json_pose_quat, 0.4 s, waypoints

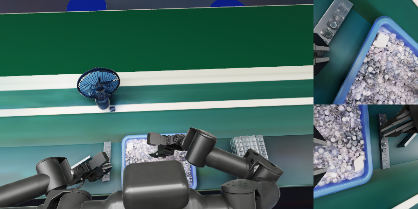R 273 0 84, 6 60 -80, 100 -10 0, 37. L 212 208 33, 27 -47 -84, -87 -49 0, 11. Camera 18 -2 1214, 39 -2 -92, -4 -100 1
{"right": {"position": [0.273, 0.000, 0.084], "rotation": [0.213, -0.702, -0.637, -0.235], "gripper": 0.037}, "left": {"position": [0.212, 0.208, 0.033], "rotation": [0.141, 0.827, -0.486, 0.245], "gripper": 0.011}}

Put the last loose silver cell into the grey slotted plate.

{"right": {"rotation": [0.212, -0.702, -0.637, -0.236], "gripper": 0.038}, "left": {"position": [0.211, 0.209, 0.030], "rotation": [0.142, 0.827, -0.486, 0.245], "gripper": 0.026}}
